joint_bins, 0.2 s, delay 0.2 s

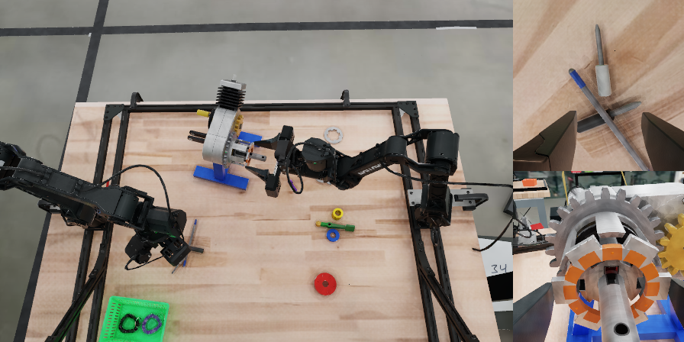R joints -15 111 43 59 1 0, 136 16 154, 28 95 -14, 96 -28 0, 69. L joints -13 75 37 -36 10 117, -86 231 71, -22 -23 -95, 64 70 -32, 39. Camera -276 -16 1053, 38 2 -92, 0 -100 -3

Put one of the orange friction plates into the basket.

128 129 130 127 128 128 185 128 128 128 128 128 128 122
